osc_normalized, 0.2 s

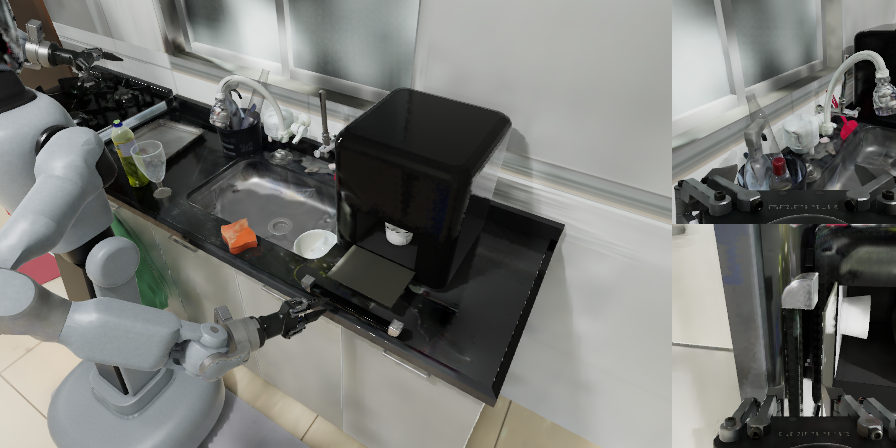R 159 -707 167, 90 -35 -25, 26 -3 97, 32. L 399 223 461, 59 -76 -27, -80 -59 -8, 102. Camera -348 -1084 989, 62 41 -67, 54 -84 -1

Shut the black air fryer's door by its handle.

[0.012, -0.001, -0.019, -0.016, 0.010, -0.001, 0.37, 0.000, 0.000, 0.000, 0.000, 0.000, 0.000, -1.00]
